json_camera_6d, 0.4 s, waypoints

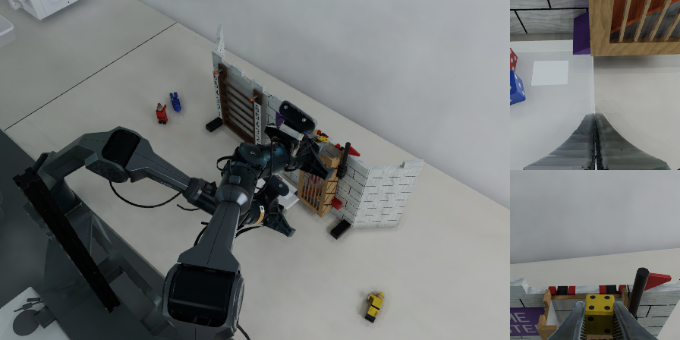R 130 -54 947, 67 -22 71, 67 58 -46, 20. L 64 102 1164, 51 7 86, 68 58 -45, 2. Camera 1010, -1 -61 -79
{"right": {"position": [0.130, -0.054, 0.947], "rotation": [0.311, -0.784, -0.537, 0.674, 0.580, -0.458], "gripper": 0.020}, "left": {"position": [0.064, 0.102, 1.164], "rotation": [0.526, -0.814, -0.247, 0.683, 0.577, -0.447], "gripper": 0.002}}

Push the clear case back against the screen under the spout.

{"right": {"position": [0.130, -0.054, 0.947], "rotation": [0.312, -0.784, -0.537, 0.672, 0.581, -0.459], "gripper": 0.000}, "left": {"position": [0.070, 0.099, 1.165], "rotation": [0.528, -0.812, -0.249, 0.679, 0.579, -0.451], "gripper": 0.000}}
